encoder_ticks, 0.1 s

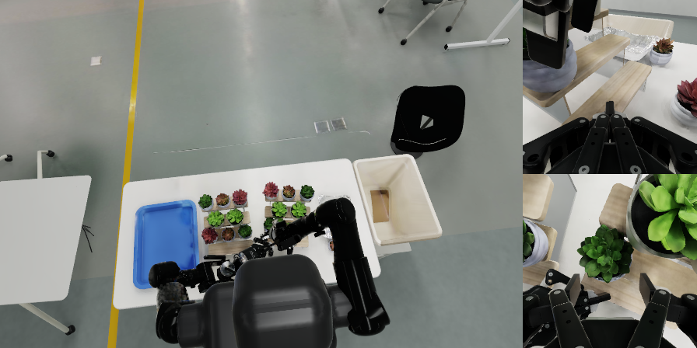R joints 97 3 -41 97 -17 -13 -35, 310 -44 151, 32 11 -94, 34 -94 0, 70. L joints -27 5 8 -69 -44 -16 -14, 269 -45 68, 44 -79 -41, -87 -49 0, 0. Camera 24 4 1356, 41 0 -91, -4 -100 -1
3150,2082,1583,3146,1857,1896,1654,70,1741,2110,2134,1257,1545,1863,1889,0

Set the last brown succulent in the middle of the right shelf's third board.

3207,1999,1538,3319,1827,1821,1672,84,1741,2113,2134,1256,1544,1866,1888,0
